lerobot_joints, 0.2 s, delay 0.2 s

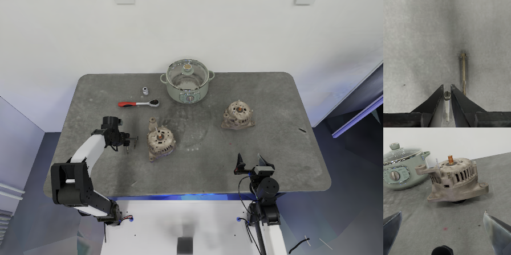R joints 5 0 6 -14 -3 14, 233 -275 155, 98 13 -17, 8 -97 -25, 88. L joints 1 89 55 -32 5 0, 348 296 57, 37 -8 -93, 0 -100 9, 7. Camera -107 -16 979, 50 -1 -86, 0 -100 1
{"right_j1.pos": 5.0, "right_j2.pos": 0.4, "right_j3.pos": 6.1, "right_j4.pos": -13.5, "right_j5.pos": -2.8, "right_j6.pos": 13.6, "right_grip.pos": 100, "left_j1.pos": 1.3, "left_j2.pos": 88.9, "left_j3.pos": 54.6, "left_j4.pos": -31.9, "left_j5.pos": 4.9, "left_j6.pos": 0.2, "left_grip.pos": 8}

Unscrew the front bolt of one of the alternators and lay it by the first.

{"right_j1.pos": 5.0, "right_j2.pos": 0.4, "right_j3.pos": 6.1, "right_j4.pos": -13.5, "right_j5.pos": -2.8, "right_j6.pos": 13.6, "right_grip.pos": 100, "left_j1.pos": 2.2, "left_j2.pos": 97.4, "left_j3.pos": 58.4, "left_j4.pos": -27.8, "left_j5.pos": 9.0, "left_j6.pos": 2.9, "left_grip.pos": 0}
